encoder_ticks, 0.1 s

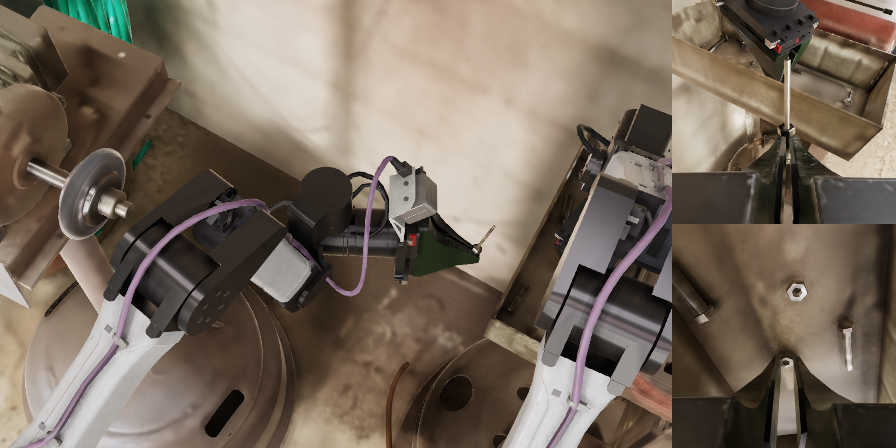R joints -19 132 86 -32 5 18, 402 -353 930, 16 -14 -98, -62 -79 1, 10. L joints -34 152 78 75 53 -7, 382 -211 984, 6 -100 0, -99 -6 11, 3. Camera -60 -99 1907, 45 5 -89, 11 -99 0
1827,3554,3030,1680,2100,2255,10,1664,3782,2935,2899,2648,1972,3

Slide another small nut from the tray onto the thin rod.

1829,3418,2953,1688,2036,2170,0,1664,3782,2935,2899,2648,1972,0
